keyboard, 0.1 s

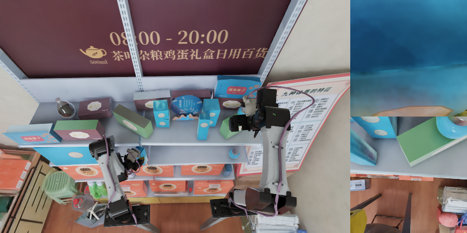R 282 679 418, -4 89 45, 100 0 8, 94. L -249 1121 459, 49 49 72, 83 -1 -56, 46. Camera 1244, -2 83 56, 100 2 0

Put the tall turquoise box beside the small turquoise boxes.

L> d3 r7 s12 e1 x17
